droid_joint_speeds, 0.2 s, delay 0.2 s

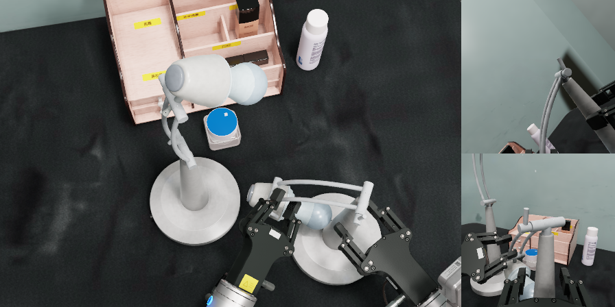R joints 1 73 -62 -116 33 -41 -30, 365 -151 177, 85 53 2, 53 -85 0, 48. L joints 6 16 43 -101 34 -8 18, 402 -56 180, 80 -57 17, -36 -69 -63, 26. Camera 181 49 1003, 34 -4 -94, -11 -99 0

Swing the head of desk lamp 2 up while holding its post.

[0.05, -0.06, 0.01, 0.04, 0.04, 0.05, 0.05, 0.34, -0.06, -0.01, 0.00, 0.01, -0.01, 0.03, -0.07, 0.66]
